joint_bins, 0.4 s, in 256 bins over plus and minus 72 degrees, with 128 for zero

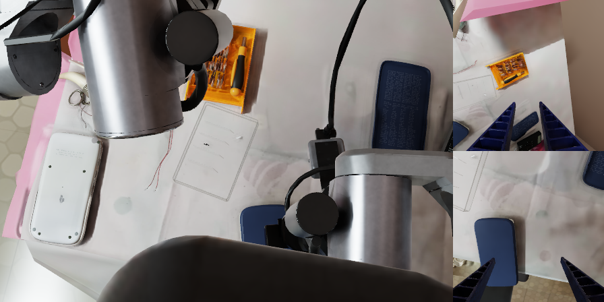R joints -67 -52 73 -133 -59 87 -7, 247 -110 86, 16 3 -99, 24 -97 1, 98. L joints -70 47 -44 -121 51 102 -61, 439 87 249, 53 0 -85, 82 -25 52, 37. Camera 127 1 852, 27 4 -96, 16 -99 0

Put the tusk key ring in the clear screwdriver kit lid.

129 109 123 121 121 122 118 242 119 133 118 129 134 122 122 93
